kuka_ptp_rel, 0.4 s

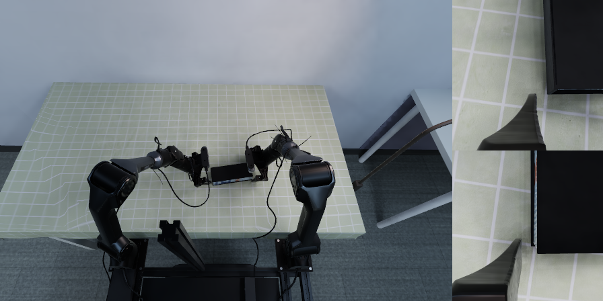R joints 7 107 -59 35 47 -117, 321 -166 24, 0 38 -93, 99 15 6, 96. L joints -28 109 -57 -56 33 99, 295 21 29, 6 -56 -83, -99 -14 2, 71. Camera -122 -40 957, 50 -2 -87, 0 -100 2

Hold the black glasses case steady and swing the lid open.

R: PTP_REL {A1 0.07, A2 -0.10, A3 0.23, A4 0.00, A5 -0.35, A6 0.23}
R: GRIP(81.1)
L: PTP_REL {A1 -0.09, A2 -0.46, A3 -0.39, A4 1.06, A5 0.44, A6 -1.40}
L: GRIP(70.1)
